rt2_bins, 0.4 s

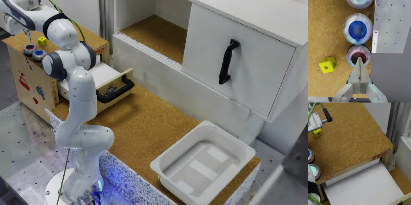R 157 584 312, 1 1 -100, -100 -1 -1, 0. Camera -614 -856 1267, 59 47 -66, 66 -75 6

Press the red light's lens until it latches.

0 128 128 109 128 128 128 255
